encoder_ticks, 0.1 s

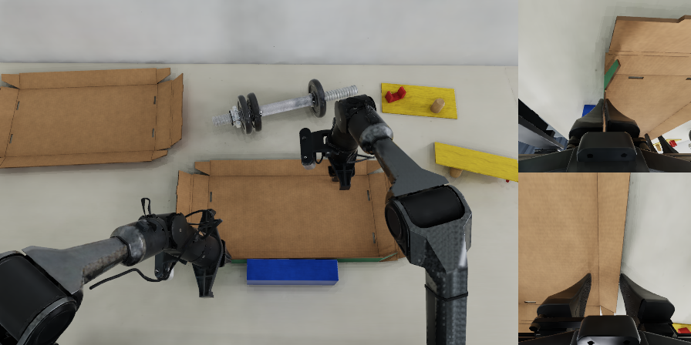R joints 16 133 -103 0 64 -76, 439 -177 22, -1 -3 -100, 100 4 -1, 48. L joints -37 101 -43 -40 27 -92, 219 64 37, 3 -38 -93, 100 3 2, 3. Camera 11 0 909, 42 0 -91, 2 -100 1
2232,3566,882,2053,2773,1180,48,1631,3198,1561,1591,2357,996,3

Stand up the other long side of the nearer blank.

2225,3566,895,2063,2752,1179,47,1627,3196,1564,1587,2360,1002,0
